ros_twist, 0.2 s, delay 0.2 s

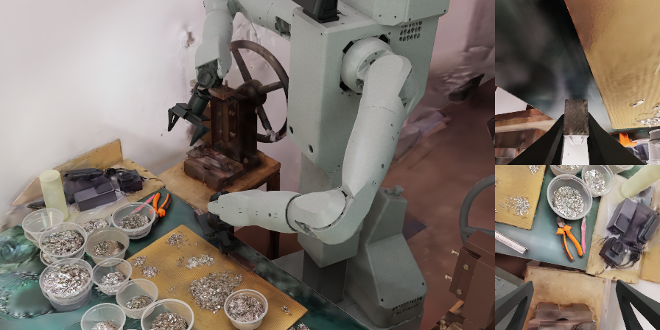R 437 -240 268, 54 4 -84, 50 -82 28, 87. L 432 -27 28, -1 -50 -87, 100 1 -1, 21. Camera 975 1365 1317, -36 -74 -57, -90 43 0

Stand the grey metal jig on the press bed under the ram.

right_twist: {linear: {x: 0.000, y: 0.000, z: 0.000}, angular: {x: 0.00, y: 0.00, z: 0.00}}
right_gripper: {position: 0.088}
left_twist: {linear: {x: -0.005, y: -0.010, z: 0.062}, angular: {x: 0.00, y: 0.01, z: 0.16}}
left_gripper: {position: 0.000}
